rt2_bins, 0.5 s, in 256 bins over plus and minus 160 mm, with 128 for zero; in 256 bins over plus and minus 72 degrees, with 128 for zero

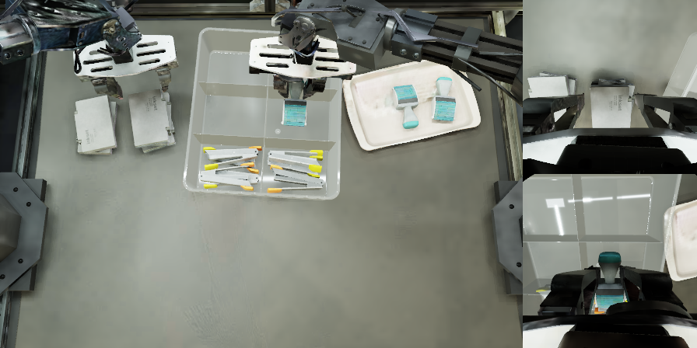R 219 -43 98, -1 3 -100, -6 -100 -3, 22. L 238 216 66, 2 0 -100, 20 -98 1, 64. Camera -120 -1 850, 26 2 -97, 1 -100 -1

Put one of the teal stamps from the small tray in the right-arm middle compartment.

0 128 128 127 128 128 128 255 128 128 128 128 128 128 0
